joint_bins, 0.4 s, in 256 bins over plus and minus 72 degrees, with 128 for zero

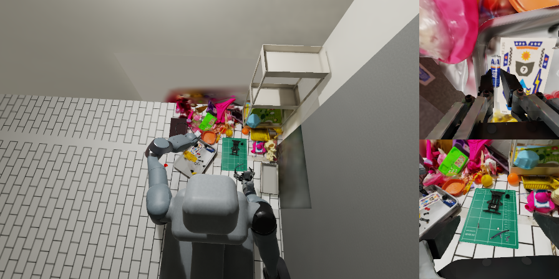R joints -115 73 28 124 11 -13 3, 306 -210 240, 82 12 -55, 15 -99 1, 101. L joints -2 -71 95 -53 -95 31 -10, 545 176 21, 23 2 -97, -60 -79 -16, 13. Camera 10 2 1552, 36 2 -93, 6 -100 0

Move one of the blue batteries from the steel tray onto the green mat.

128 128 128 128 128 128 128 255 119 128 129 111 115 131 116 0
